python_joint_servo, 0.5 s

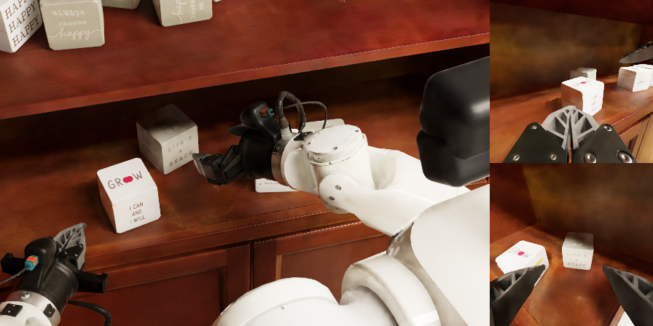R joints -67 -73 45 -103 41 37 -31, 532 51 114, 84 37 -40, 40 -92 -3, 85. L joints 89 -77 -119 -84 -3 4 -68, 486 283 79, 78 -61 -15, -62 -78 -2, 0. Camera -241 351 920, 64 -29 -71, -42 -91 0
right.servo_j([-1.169, -1.281, 0.787, -1.799, 0.720, 0.652, -0.539])
right.gripper.move(0.085)
left.servo_j([1.550, -1.341, -2.083, -1.475, -0.060, 0.068, -1.194])
left.gripper.move(0.000)

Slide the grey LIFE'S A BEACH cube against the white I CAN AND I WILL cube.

right.servo_j([-1.083, -1.444, 0.804, -1.627, 0.743, 0.749, -0.648])
left.servo_j([1.492, -1.322, -2.057, -1.387, -0.043, 0.053, -1.185])
